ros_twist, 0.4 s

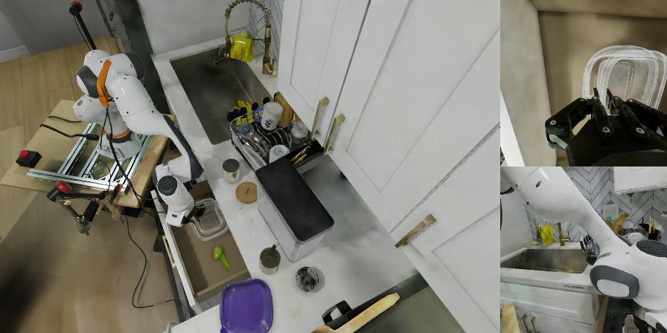R 462 -349 -115, 10 9 -99, 80 58 13, 14. Camera 796 -838 1092, -10 55 -83, 98 18 -1

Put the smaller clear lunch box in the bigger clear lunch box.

twist: {linear: {x: 0.000, y: 0.000, z: -0.030}, angular: {x: 0.00, y: 0.00, z: 0.00}}
gripper: {position: 0.000}
